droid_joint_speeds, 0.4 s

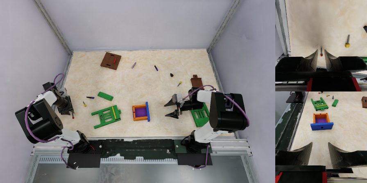R joints -5 92 36 -49 -72 -106, 200 -170 64, 0 96 -29, 100 0 0, 59. L joints 32 88 46 -36 1 8, 211 438 21, 18 8 -98, 40 -92 0, 24. Camera -108 -19 862, 48 3 -88, 0 -100 -3

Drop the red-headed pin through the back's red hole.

[0.00, 0.00, 0.00, 0.00, 0.00, 0.00, 0.32, 0.00, 0.00, 0.00, 0.00, 0.00, 0.00, 0.73]
